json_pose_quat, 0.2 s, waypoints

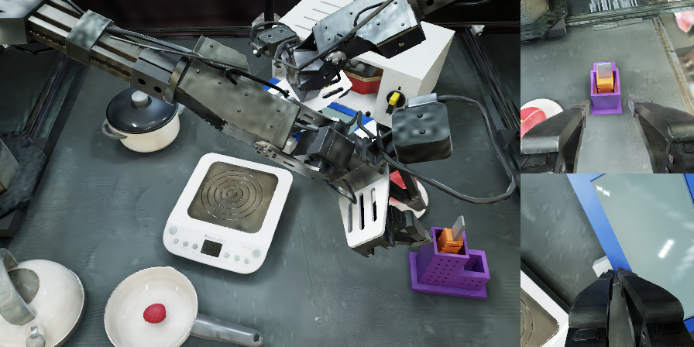R 83 -33 46, 29 19 -94, 53 -85 -1, 3. L -149 -173 128, -9 -78 -61, -99 11 0, 37. Camera -425 2 559, 63 2 -77, 1 -100 -2
{"right": {"position": [0.083, -0.033, 0.046], "rotation": [0.054, -0.947, -0.269, -0.171], "gripper": 0.003}, "left": {"position": [-0.149, -0.173, 0.128], "rotation": [0.328, 0.598, -0.671, 0.293], "gripper": 0.037}}

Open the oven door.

{"right": {"rotation": [0.054, -0.946, -0.269, -0.171], "gripper": 0.002}, "left": {"position": [-0.146, -0.185, 0.144], "rotation": [0.344, 0.589, -0.666, 0.303], "gripper": 0.038}}
